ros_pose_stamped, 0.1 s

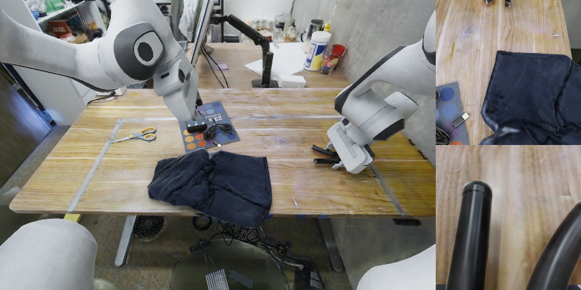R 505 -392 18, -2 44 -90, 100 0 -2, 62. L 481 87 271, 0 -40 -92, -100 0 0, 48. Camera 11 24 616, 69 1 -73, 0 -100 -2
right_pose: {position: {x: 0.5049, y: -0.3916, z: 0.0182}, orientation: {x: -0.690, y: -0.688, z: -0.151, w: 0.165}}
right_gripper: {position: 0.0617}
left_pose: {position: {x: 0.4813, y: 0.0874, z: 0.2710}, orientation: {x: 0.693, y: -0.692, z: 0.144, w: 0.144}}
left_gripper: {position: 0.0484}

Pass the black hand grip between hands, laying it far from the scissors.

right_pose: {position: {x: 0.5102, y: -0.3982, z: 0.0181}, orientation: {x: -0.690, y: -0.691, z: -0.151, w: 0.154}}
right_gripper: {position: 0.0208}
left_pose: {position: {x: 0.4807, y: 0.0875, z: 0.2701}, orientation: {x: 0.693, y: -0.692, z: 0.143, w: 0.141}}
left_gripper: {position: 0.0498}
